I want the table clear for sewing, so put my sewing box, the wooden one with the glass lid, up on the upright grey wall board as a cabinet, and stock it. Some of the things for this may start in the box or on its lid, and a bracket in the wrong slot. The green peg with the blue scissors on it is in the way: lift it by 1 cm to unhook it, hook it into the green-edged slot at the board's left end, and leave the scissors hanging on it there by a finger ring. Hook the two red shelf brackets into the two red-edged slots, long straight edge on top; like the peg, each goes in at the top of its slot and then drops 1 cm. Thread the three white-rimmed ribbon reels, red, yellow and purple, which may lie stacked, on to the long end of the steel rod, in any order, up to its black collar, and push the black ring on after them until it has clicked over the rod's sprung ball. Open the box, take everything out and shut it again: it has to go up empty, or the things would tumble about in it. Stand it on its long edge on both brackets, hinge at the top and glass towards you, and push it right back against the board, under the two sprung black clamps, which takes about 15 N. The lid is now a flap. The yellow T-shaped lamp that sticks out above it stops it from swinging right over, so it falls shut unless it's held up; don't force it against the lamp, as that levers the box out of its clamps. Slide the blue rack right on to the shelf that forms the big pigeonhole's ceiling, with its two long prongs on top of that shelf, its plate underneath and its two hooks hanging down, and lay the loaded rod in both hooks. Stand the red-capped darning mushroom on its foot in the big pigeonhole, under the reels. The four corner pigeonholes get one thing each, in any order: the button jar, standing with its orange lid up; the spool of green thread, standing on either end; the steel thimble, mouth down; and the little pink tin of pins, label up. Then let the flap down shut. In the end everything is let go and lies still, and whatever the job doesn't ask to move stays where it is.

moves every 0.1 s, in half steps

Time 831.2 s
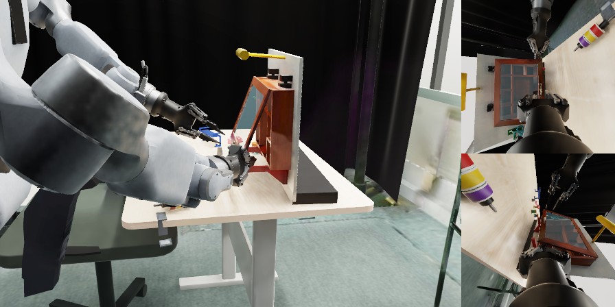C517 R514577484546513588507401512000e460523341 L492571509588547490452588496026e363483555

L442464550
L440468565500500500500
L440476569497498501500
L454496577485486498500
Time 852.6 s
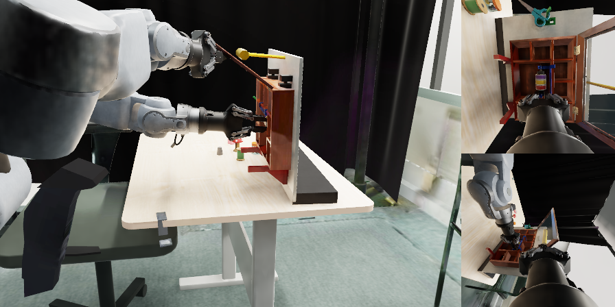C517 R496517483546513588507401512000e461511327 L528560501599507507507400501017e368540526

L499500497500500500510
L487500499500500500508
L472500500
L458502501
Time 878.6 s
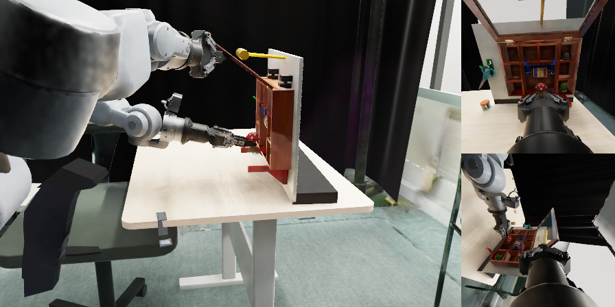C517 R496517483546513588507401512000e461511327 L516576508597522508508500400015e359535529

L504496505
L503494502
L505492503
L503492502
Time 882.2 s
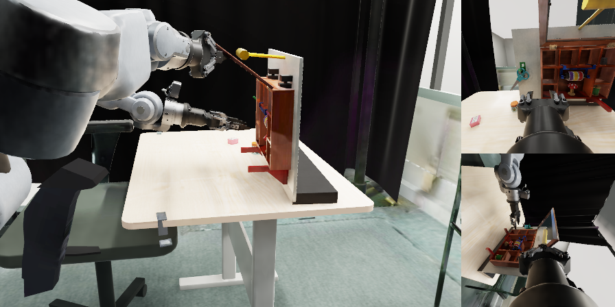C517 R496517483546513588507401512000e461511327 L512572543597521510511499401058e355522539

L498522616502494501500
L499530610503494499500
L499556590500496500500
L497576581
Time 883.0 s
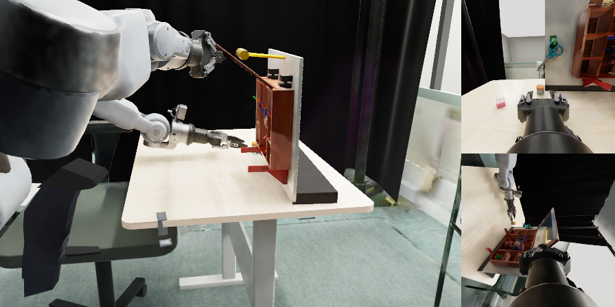C517 R496517483546513588507401512000e461511327 L512594572596522515515500401058e365531535

L501498505
hold
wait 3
L519506504
L535516506
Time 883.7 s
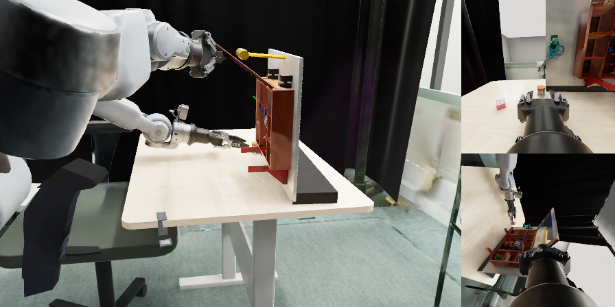C517 R496517483546513588507401512000e461511327 L514594573597521515515500401058e368532534

L544522507498500499494
L543526509500500500494
L526514508500498500461
L509506505500498500464
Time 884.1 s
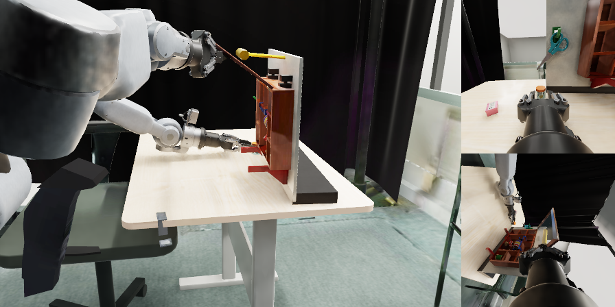C517 R496517483546513588507401512000e461511327 L521597573597521515515500401037e376535531

L499504502500500500475
L498504499499500502485
L499504497499500502485
L498504499500500500485
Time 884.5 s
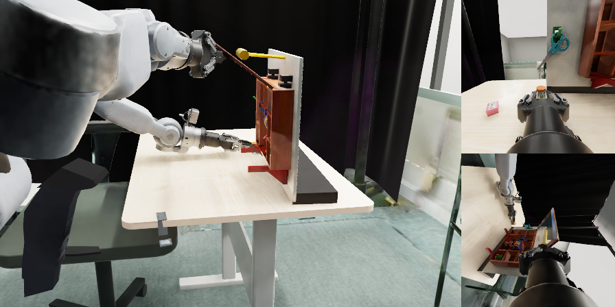C517 R496517483546513588507401512000e461511327 L521597574597521515515500401033e376535531

L498504499
hold
hold
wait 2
L499476497
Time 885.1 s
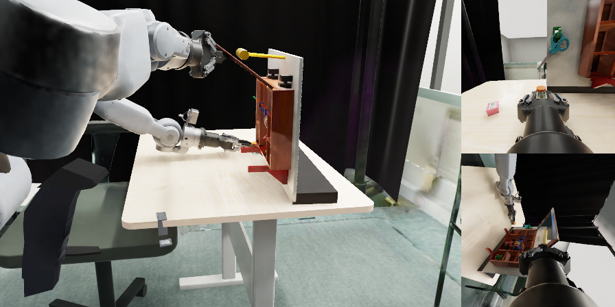C517 R496517483546513588507401512000e461511327 L521597573597521515515500401033e375535532

L499448497
L488432481
L481428464502502497490
L465446429499506497490
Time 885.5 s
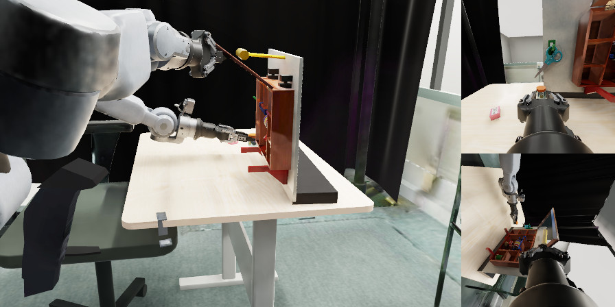C517 R496517483546513588507401512000e461511327 L517588568596522515515500401033e366529536

L455450414499508497490
L450456407501508498490
L451454405500506496490
L452452403500506496490
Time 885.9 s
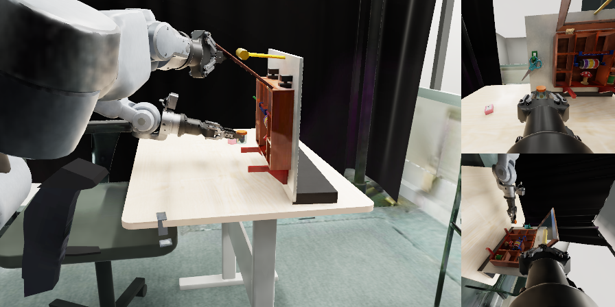C517 R496517483546513588507401512000e461511327 L506581551597522512512500401033e354522539

L449456404499508497490
L458454409499508497490
L462458414499506497490
L502468441
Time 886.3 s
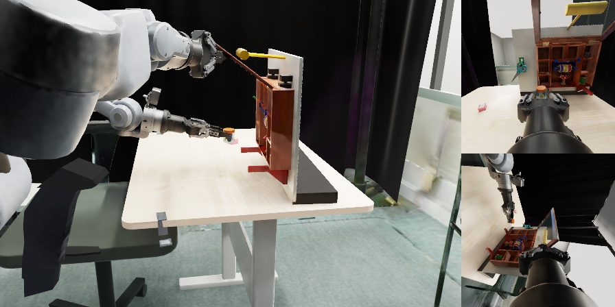C517 R496517483546513588507401512000e461511327 L498576534597522508508500400033e347516540

L537480468
L569484496
L582492506
L555490508
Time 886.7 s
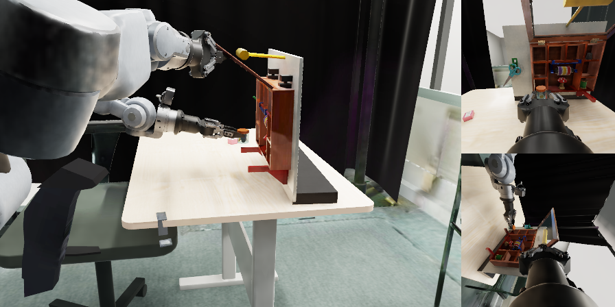C517 R496517483546513588507401512000e461511327 L509575532597522507508500400033e353523538

L520488505
L503494502
L503494502
L503492502
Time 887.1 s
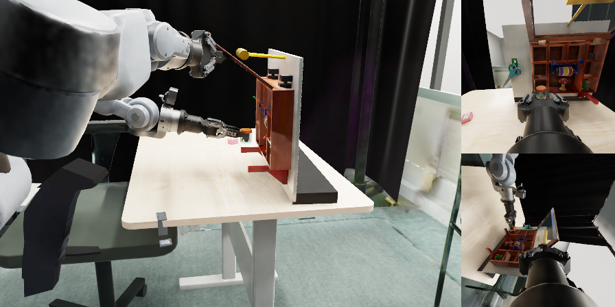C517 R496517483546513588507401512000e461511327 L510575532597521508508500400033e354524538

L504490500
L503492499
L502492501
L502496501
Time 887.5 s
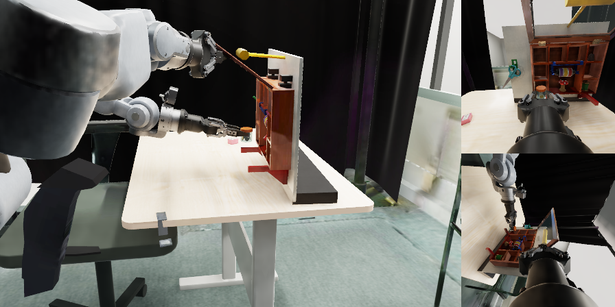C517 R496517483546513588507401512000e461511327 L510574532598521508508500400033e354524538

hold
hold
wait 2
L520500502
L539500504
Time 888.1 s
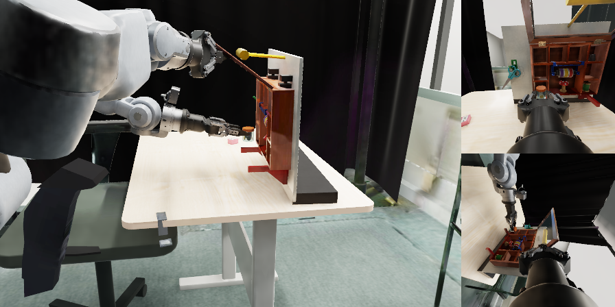C517 R496517483546513588507401512000e461511327 L513574533598521507508500400033e356525537

L548500504
L544504504
L533506503
L527508502
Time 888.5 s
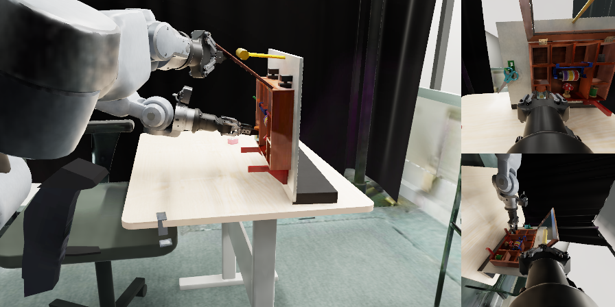C517 R496517483546513588507401512000e461511327 L521574533598520507508500400033e362529535

L514512499
L507514500
L501512498
L501504498
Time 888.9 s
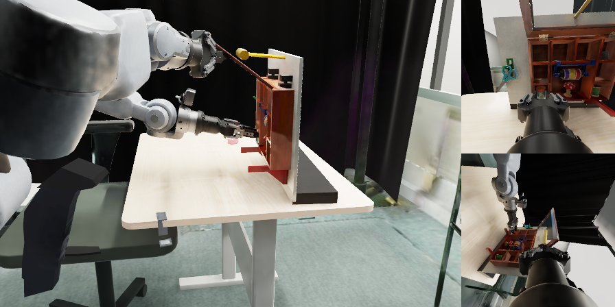C517 R496517483546513588507401512000e461511327 L522575534598521508508500400033e364530535

L499502497
hold
L499502497500500500514
L499504497500500500507
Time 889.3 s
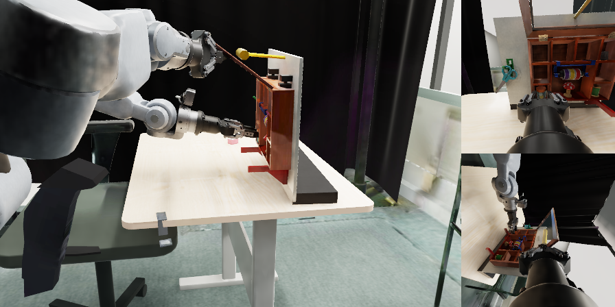C517 R496517483546513588507401512000e461511327 L523575534598520508508500400037e363530535

L479502497
L459502495
L434500499
L418496502
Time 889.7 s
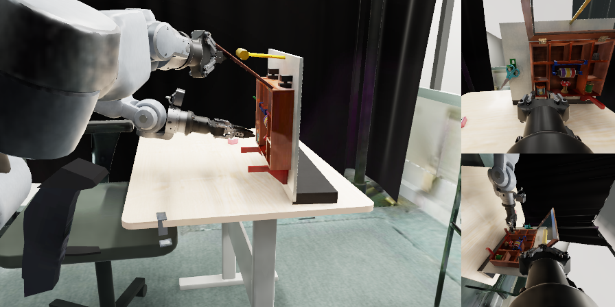C517 R496517483546513588507401512000e461511327 L513575533598520508508500400039e357527536

L429510535502490501500
L448522567502482501500
L466532596499474502500
L475538612499470502500
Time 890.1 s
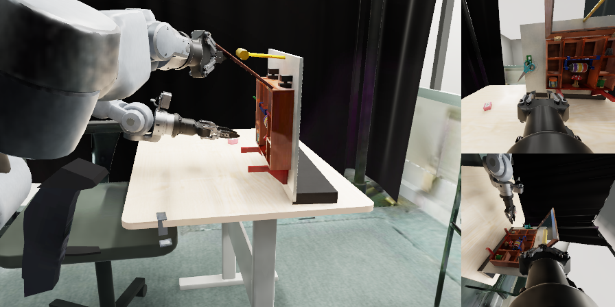C517 R496517483546513588507401512000e461511327 L504579547596520521521500402039e351524536

L477538616500470500504
L478536619500470500500
L477536621500468500505
L480534620502468501500
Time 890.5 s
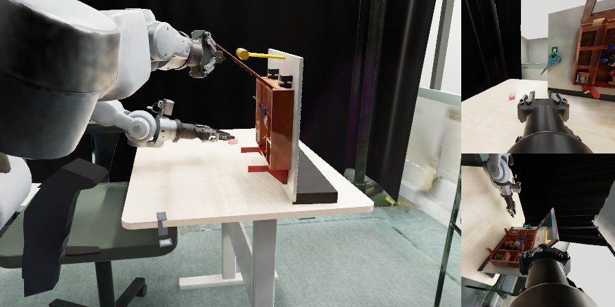C517 R496517483546513588507401512000e461511327 L499587570589520541542500409044e353529533

L479536617501470503500
L478536619500470500500
L475536620500468500500
L475538620499468502500
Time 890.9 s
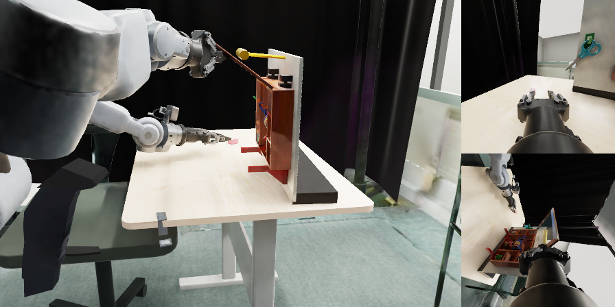C517 R496517483546513588507401512000e461511327 L495594593579521558560500420045e358534530

L486520573500480500500
L493506528500492500500
L498504503
hold
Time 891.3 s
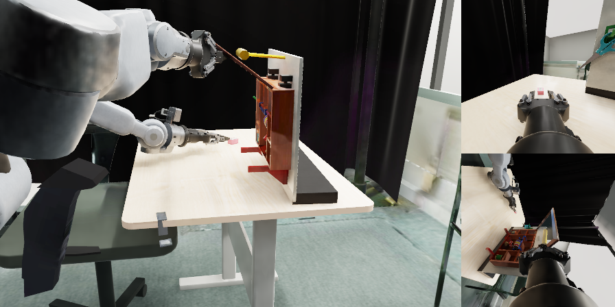C517 R496517483546513588507401512000e461511327 L494595599575521563564500423045e362536529

hold
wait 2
L514508512500502500500
L528516523500506500500
L533520531
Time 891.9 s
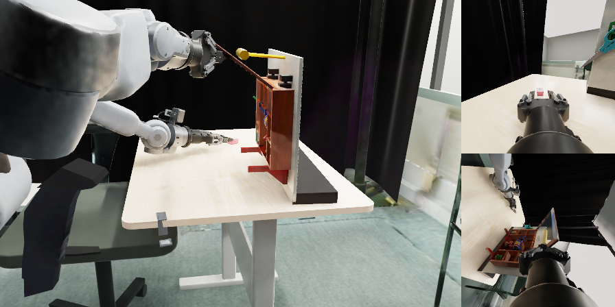C517 R496517483546513588507401512000e461511327 L498597602577521561562500422045e366537529

L530524531502504501500
L520516518500504500465
L503508511499500502465
L499502502500500500475
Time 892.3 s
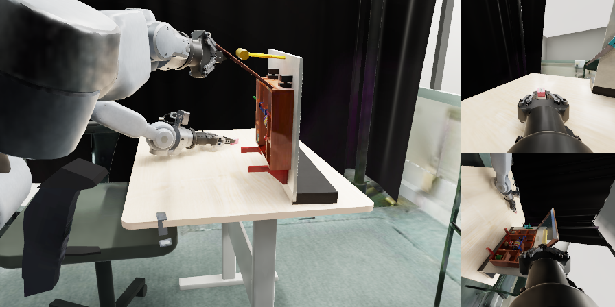C517 R496517483546513588507401512000e461511327 L501600605578521559561500421025e371538528

L498500499502500501486
L498500499502500501486
L501500498500500500486
hold
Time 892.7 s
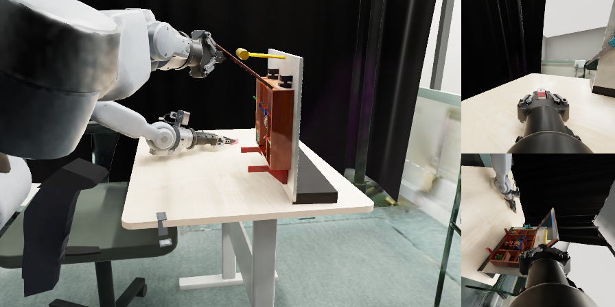C517 R496517483546513588507401512000e461511327 L501600605578521560561500421025e371538528

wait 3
L498472499
L499444497
L499426481501506498490
L501426459501510498490
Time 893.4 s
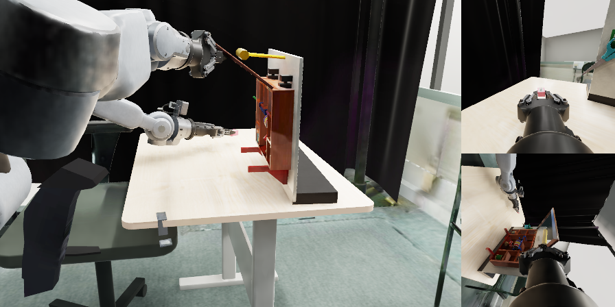C517 R496517483546513588507401512000e461511327 L501590602579521558559500419025e365533532

L497436429500516500490
L496436410501520498490
L493438404501522498490
L494440402500522500490
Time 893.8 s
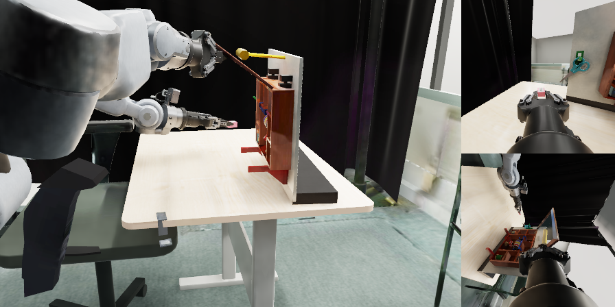C517 R496517483546513588507401512000e461511327 L499578585586521547548500412025e354525537

L495436405500522500490
L494434402500522500490
L493438404500522500490
L494438402501522498490
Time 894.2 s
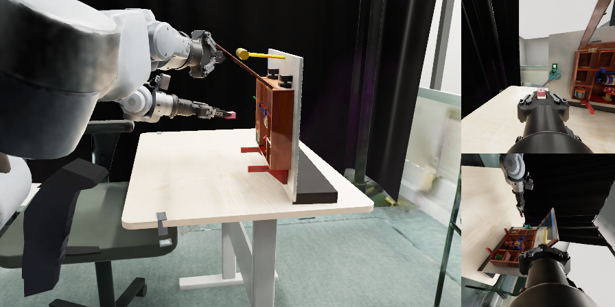C517 R496517483546513588507401512000e461511327 L498566566592521533534500406025e346513541

L493438404501522498490
L494436402498522499490
L494434402498522499490e476458509
L494436402501522498490e476464505
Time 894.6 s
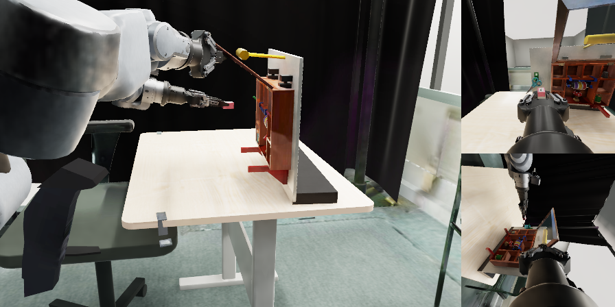C517 R496517483546513588507401512000e461511327 L496555547596521519520500402025e342504544

L495440407501520498490
L500442412500520500490
L526460439500514500490
L550476469501508498490
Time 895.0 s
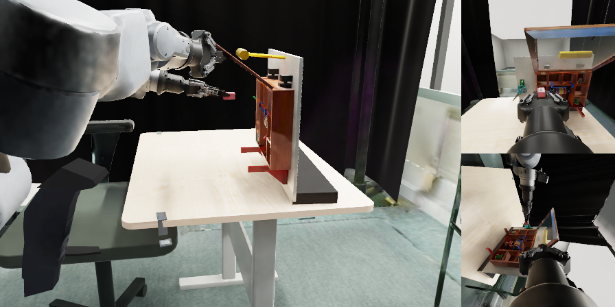C517 R496517483546513588507401512000e461511327 L499546532597521508508499400025e343500546

L571492492
L579502506
L551502508e538538499
L519498504
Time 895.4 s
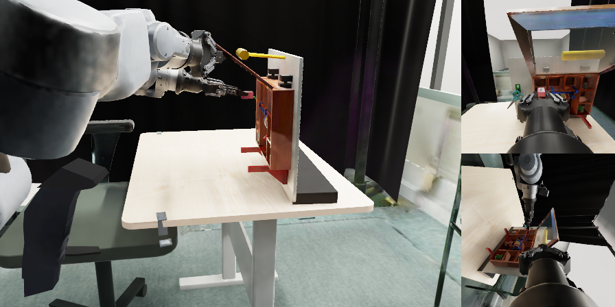C517 R496517483546513588507401512000e461511327 L510546532598521507507500400025e353505548

hold
hold
hold
L521500503
L540500507
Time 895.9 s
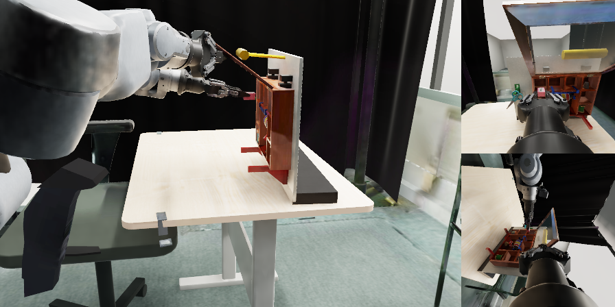C517 R496517483546513588507401512000e461511327 L513546533597521507507500400025e354507547

L547498506
L547498506
L537502503
L528502504
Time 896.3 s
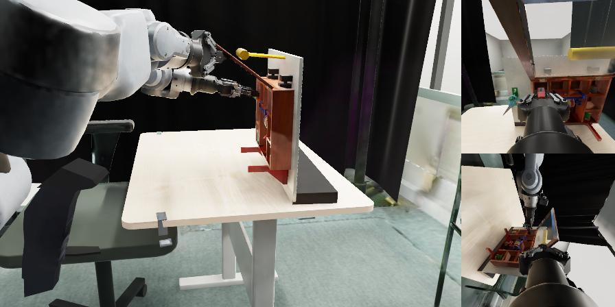C517 R496517483546513588507401512000e461511327 L521546533598521507507500400025e360514545

L515506502
L508508502
L502508501
hold
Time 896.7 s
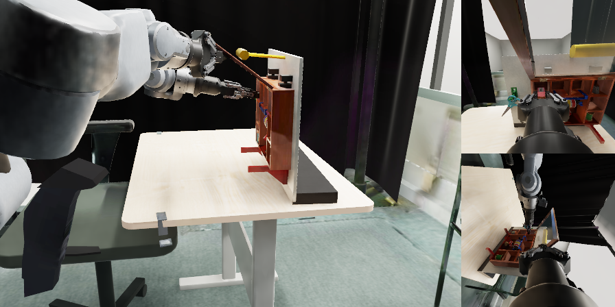C517 R496517483546513588507401512000e461511327 L523547534598521507507500400025e362516544

hold
hold
L500502500500500500514
L498502499500500500511
L479500497500500500509
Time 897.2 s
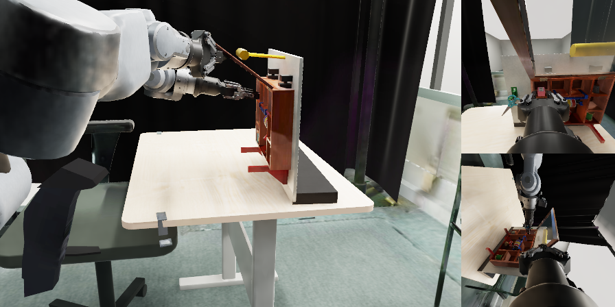C517 R496517483546513588507401512000e461511327 L522548533598521507507500400034e360515545

L461498496
L436494495
Re491516499 L417492492
Re490520501 L407506472
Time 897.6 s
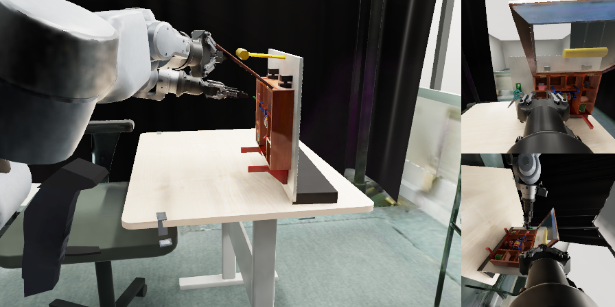C517 R496517483546513588506401512000e461512327 L508547533598520508508500400035e351505547

L405520457500502500500
R479528500 L403532444499502497500
R462556499 L404536443e438494476
R456586500 L403540440498500499500
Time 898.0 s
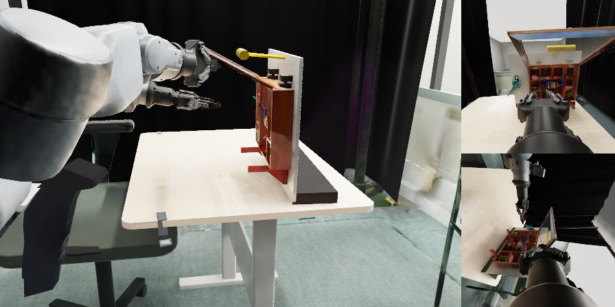C517 R492523483546512588506401511000e458516327 L489553522598518507507501400035e340499545

R470590499e457562498 L405534441499500497500
R489594499e454562499 L405536441499500497500
R501596498 L404540443
R514590499 L404542443497498498495
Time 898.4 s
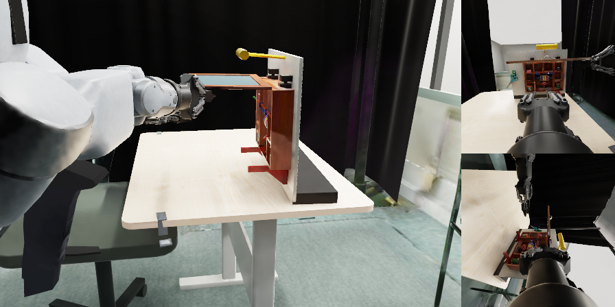C517 R490540483546512588506401511000e452525327 L470559511599515507507501400034e328499538

R521594500 L404540443498498496495e432510445
R534588501e474536513 L441528466
R540586502e478534518 L479514493
R555576501 L501496503
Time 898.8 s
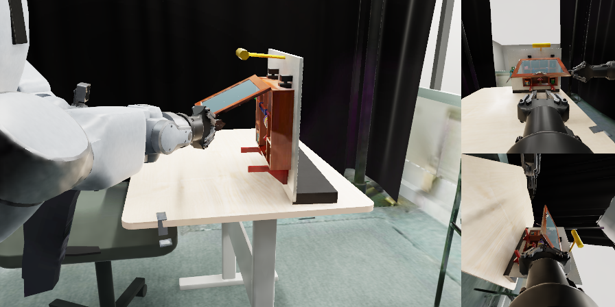C517 R497556484546513588506401511000e449530330 L460564505599514507507500400031e321500532

R562570501 L502496501
R571562501 Le487506486
R574556503 Le486506485
R570540503
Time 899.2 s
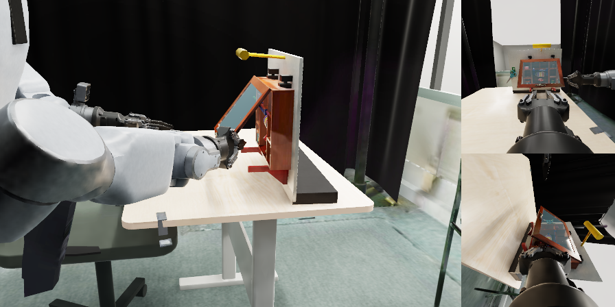C517 R510567485546513588507401511000e450532335 L461564505599514508508500400031e319501530

R564528502
R548520497
R537516491
R518512480 Le487506486
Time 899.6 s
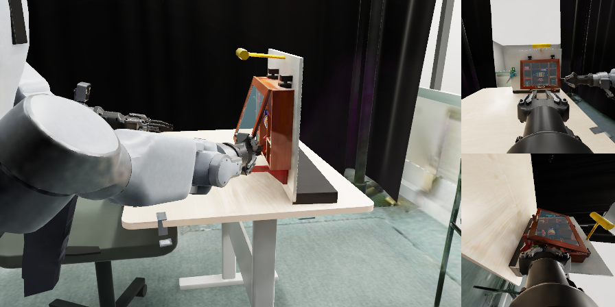C517 R519570484546513588506401511000e452532338 L461564505599514507508500400031e319501530

R506506473 Le487506483
R501506470
R498504471
R496506470
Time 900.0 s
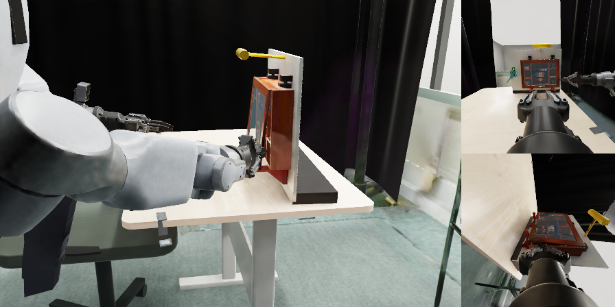C517 R520570478546513588506401511000e451530333 L461564505599514508508500400031e318502529

R495506469
R475498456499500502522
R455488442499500502522 Le489504487
R443484435499498502540e454490428 Le487506486
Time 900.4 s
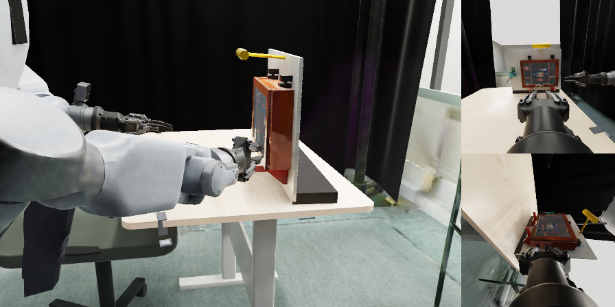C517 R516567468547513587506401511022e447528324 L461564505599514508508500400031e317502528

R439480437499498502528e451488428
R461490464499498502518
R482498492499498502505
R494502503
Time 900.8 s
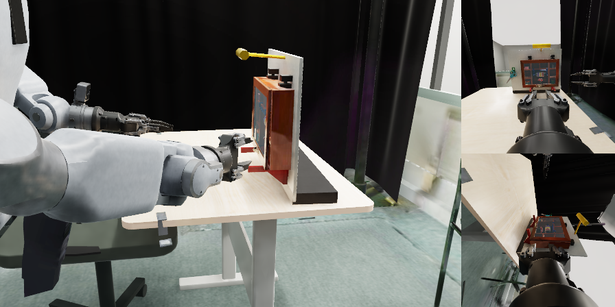C517 R510565462546513588507401511045e442526316 L461563505599514508508500400031e317502527

R496504500
R496504500
R496506500
R496506500
